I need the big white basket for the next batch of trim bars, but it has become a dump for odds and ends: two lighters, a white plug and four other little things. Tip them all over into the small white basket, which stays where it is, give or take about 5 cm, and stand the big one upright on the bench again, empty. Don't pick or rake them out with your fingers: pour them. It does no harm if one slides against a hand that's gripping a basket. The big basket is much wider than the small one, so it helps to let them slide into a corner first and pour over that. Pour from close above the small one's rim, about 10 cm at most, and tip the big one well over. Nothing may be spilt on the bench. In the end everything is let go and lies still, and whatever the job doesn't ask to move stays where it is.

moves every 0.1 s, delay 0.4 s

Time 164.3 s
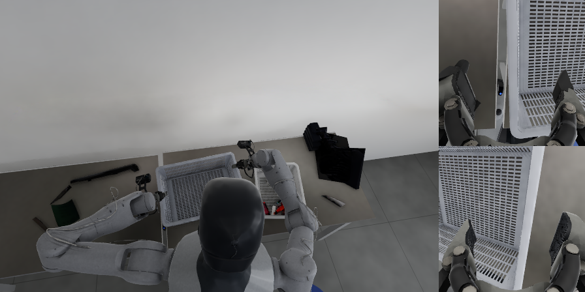C558 R535810415453585525587539529090e592769328 L427808372505589546595482525090e374718291

hold
hold
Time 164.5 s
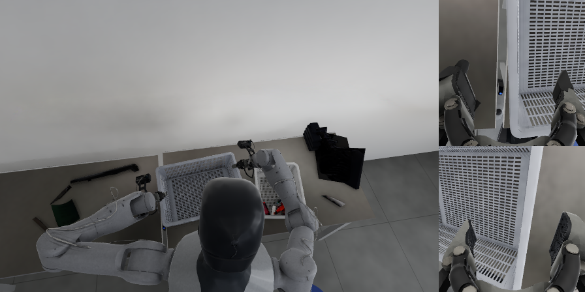C558 R535810415454585526587539529090e592768328 L427808372505589546595482525090e374718291

hold
hold
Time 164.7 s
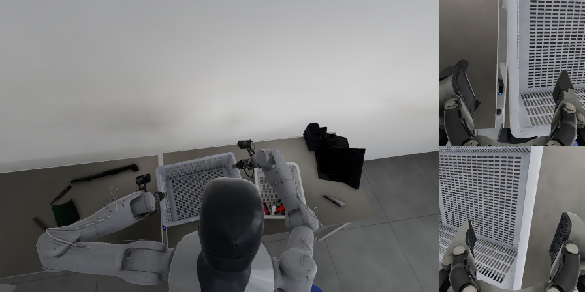C558 R535810415454585525587539529090e592768328 L427808372505589546595482525090e374718291

hold
hold
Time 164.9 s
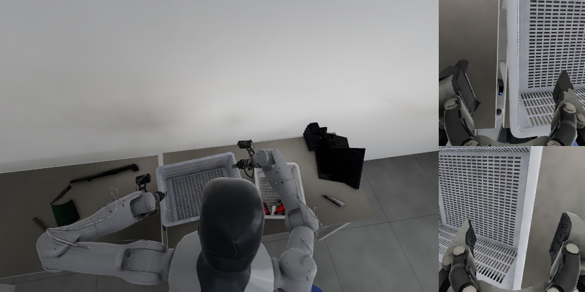C558 R535810415454585525587539529090e592768328 L427808372505589546595482525090e374718291

hold
hold
